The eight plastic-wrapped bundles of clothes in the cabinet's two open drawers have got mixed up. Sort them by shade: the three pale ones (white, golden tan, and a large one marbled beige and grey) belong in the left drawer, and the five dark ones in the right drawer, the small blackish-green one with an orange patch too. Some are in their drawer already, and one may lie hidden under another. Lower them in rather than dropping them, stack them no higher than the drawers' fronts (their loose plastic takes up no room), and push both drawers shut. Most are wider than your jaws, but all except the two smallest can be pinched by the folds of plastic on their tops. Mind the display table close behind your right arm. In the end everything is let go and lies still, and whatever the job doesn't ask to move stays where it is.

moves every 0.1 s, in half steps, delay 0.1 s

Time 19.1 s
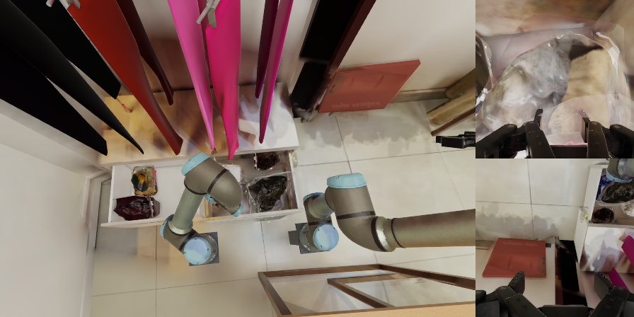C572 R665670323495588548401502486087 L483885326500600500400500501047

L502506500
L502506500
hold
L502504502
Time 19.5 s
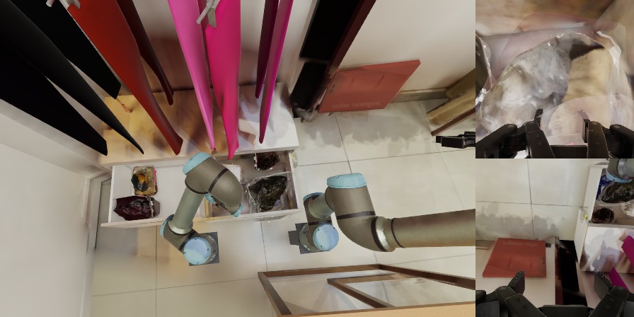C572 R665670323495588548401502486087 L483886326500600500400500501047

L502504502
L502506502
L500506500
L500506500
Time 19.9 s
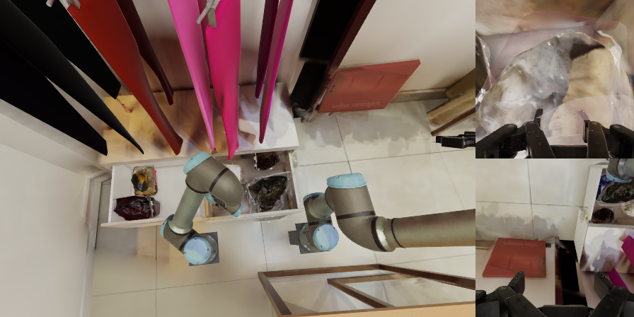C572 R665670323495588548401502486087 L483887326500600500400500501047

L500506500
L502506500
L502506500
L502504502
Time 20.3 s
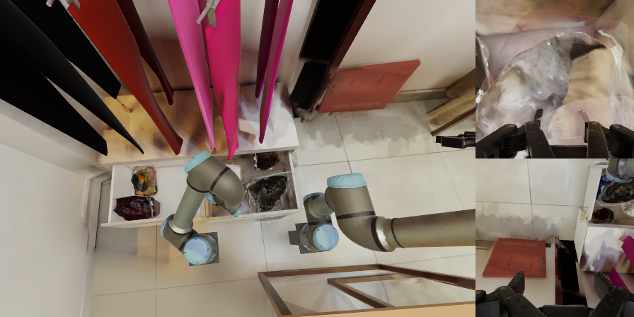C572 R665670323495588548401502486087 L483888326500600500400500501047

L502504502
L502506502
L502506500
L500506500
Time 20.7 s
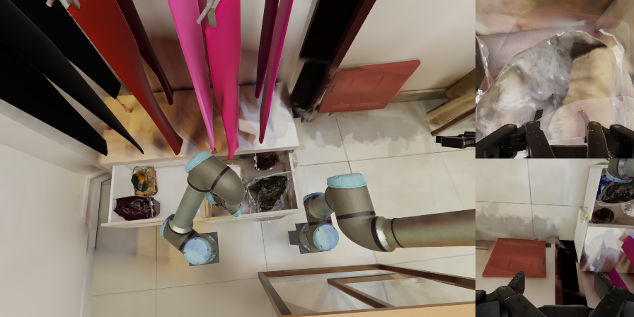C572 R665670323495588548401502486087 L483889326500600500400500501047

L502506500
L502506500
L502506502
L502506502
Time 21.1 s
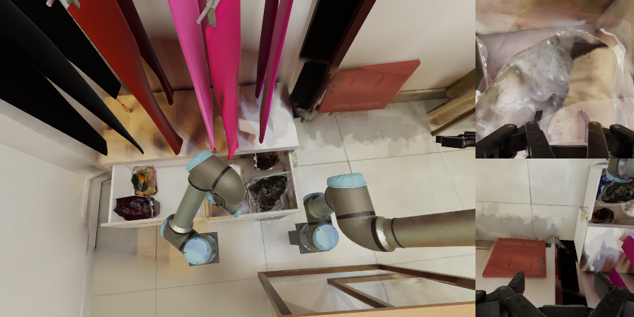C572 R665670323495588548401502486087 L483890326500600500400500501047

L502506502
L502506500
L500506500
L500506500
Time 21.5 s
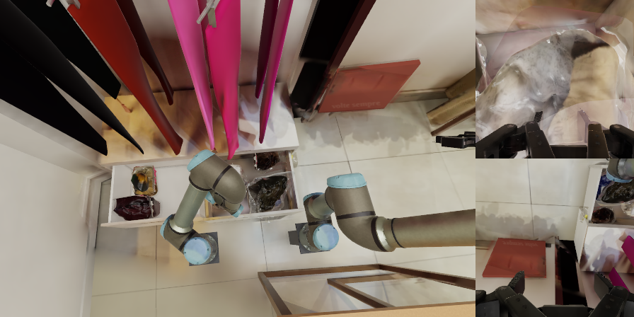C572 R665670323495588548401502486087 L483891326500600500400500501047

L502506500
L502506502
L502506502
L502506502
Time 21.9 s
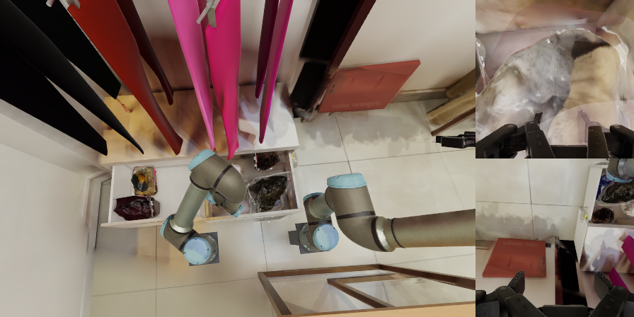C572 R665670323495588548401502486087 L483892326500600500400500501047

L502506500
L502506500
L502504500
L502506502
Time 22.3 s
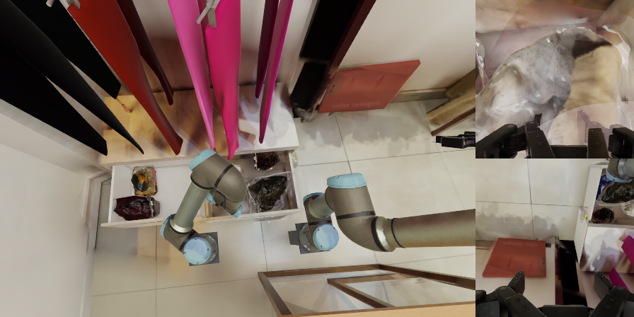C572 R665670323495588548401502486087 L483893326500600500400500501047

L502506502
L502506500
L500504500
L500506500
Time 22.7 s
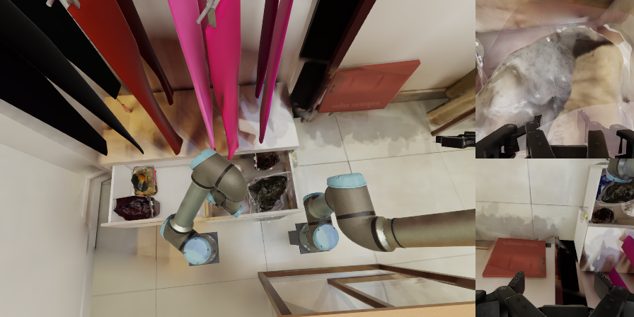C572 R665670323495588548401502486087 L483894326500600500400500501047

L500506500
L502506502
L502506502
L502504502
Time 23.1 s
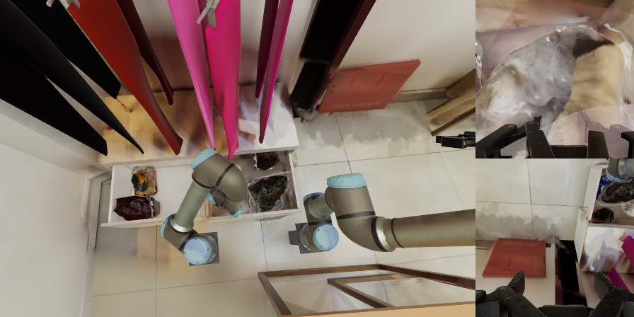C572 R665670323495588548401502486087 L483895326500600500400500501047

hold
hold
hold
L502500500500502500460
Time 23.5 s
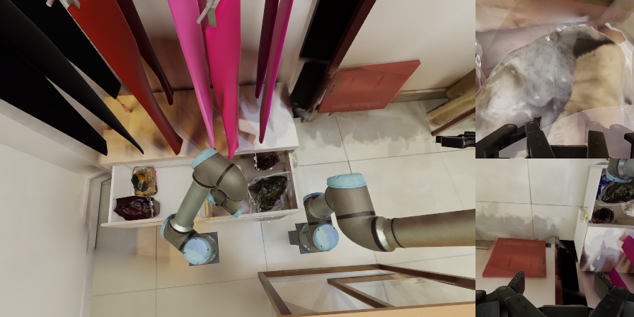C572 R665670323495588548401502486087 L483895326500600500400500501047

L500500500500502500460
L500500500500502500460
L500500500500500500470
L500500500500500500481
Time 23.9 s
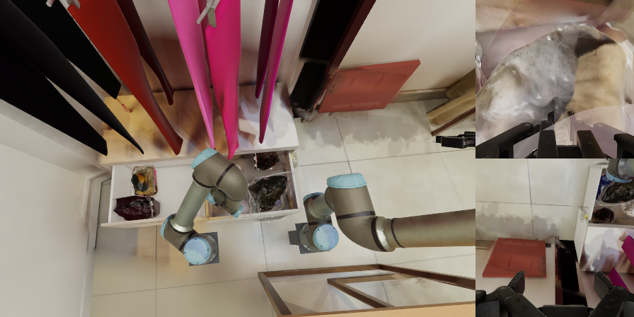C572 R665670323495588548401502486087 L483895326500600500400500502018

L500500500500500500482
L500500500500500500483
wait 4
L505478497
L507454495
L507458495
